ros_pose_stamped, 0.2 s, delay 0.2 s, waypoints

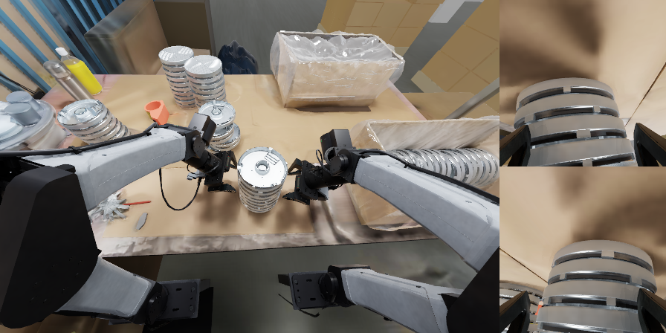R 280 -150 73, 24 50 -83, -96 25 -12, 81. L 311 27 72, 1 -56 -83, 98 -15 11, 81. Camera 52 2 548, 54 -5 -84, -6 -100 3
right_pose: {position: {x: 0.2796, y: -0.1501, z: 0.0732}, orientation: {x: -0.599, y: 0.746, z: 0.128, w: 0.260}}
right_gripper: {position: 0.0813}
left_pose: {position: {x: 0.3105, y: 0.0275, z: 0.0724}, orientation: {x: 0.734, y: 0.611, z: -0.186, w: 0.230}}
left_gripper: {position: 0.0808}

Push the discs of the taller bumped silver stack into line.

right_pose: {position: {x: 0.2779, y: -0.1440, z: 0.0751}, orientation: {x: -0.597, y: 0.744, z: 0.139, w: 0.264}}
right_gripper: {position: 0.0804}
left_pose: {position: {x: 0.3066, y: 0.0236, z: 0.0734}, orientation: {x: 0.735, y: 0.609, z: -0.188, w: 0.232}}
left_gripper: {position: 0.0801}
